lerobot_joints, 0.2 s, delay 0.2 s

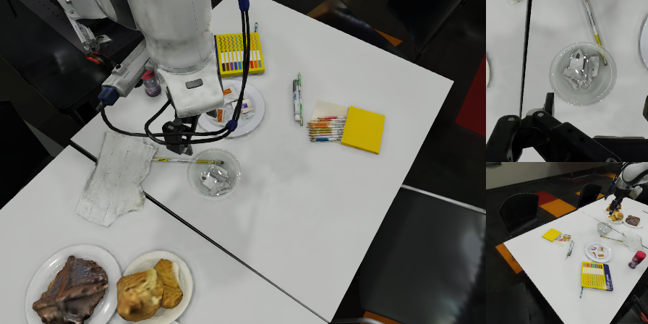R joints -36 27 23 -104 -13 130 -23, 622 -177 199, 0 0 -100, -25 97 0, 88. Camera 900 -372 716, -30 35 -89, 75 66 0
{"j1.pos": -36.3, "j2.pos": 27.0, "j3.pos": 22.8, "j4.pos": -104.1, "j5.pos": -13.2, "j6.pos": 129.6, "j7.pos": -23.0, "grip.pos": 100}

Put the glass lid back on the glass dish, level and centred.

{"j1.pos": -36.3, "j2.pos": 27.0, "j3.pos": 22.7, "j4.pos": -104.1, "j5.pos": -13.2, "j6.pos": 129.5, "j7.pos": -22.9, "grip.pos": 100}
